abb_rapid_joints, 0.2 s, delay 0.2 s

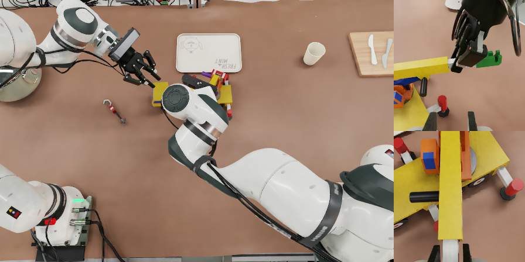R joints 125 47 -68 -108 28 127 75, 313 18 153, 32 -14 -94, -44 -90 -2, 25. L joints -32 11 12 -123 -57 105 131, 403 167 230, -44 -69 -57, -86 51 3, 34. Camera -86 10 1033, 35 1 -94, -1 -100 -1
T_ROB_R: MoveAbsJ [125.0,46.6,-67.6,-108.5,27.9,127.4,74.8], vmax, fine, tool0;
T_ROB_R: g_MoveTo 25.5;
T_ROB_L: MoveAbsJ [-31.9,11.0,12.3,-122.5,-57.5,104.6,131.2], vmax, fine, tool0;
T_ROB_L: g_MoveTo 34.3;

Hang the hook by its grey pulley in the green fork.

T_ROB_R: MoveAbsJ [127.5,45.0,-70.1,-108.3,26.9,125.0,75.3], vmax, fine, tool0;
T_ROB_R: g_MoveTo 25.6;
T_ROB_L: MoveAbsJ [-33.1,6.8,12.6,-126.2,-51.5,110.8,130.4], vmax, fine, tool0;
T_ROB_L: g_MoveTo 34.1;
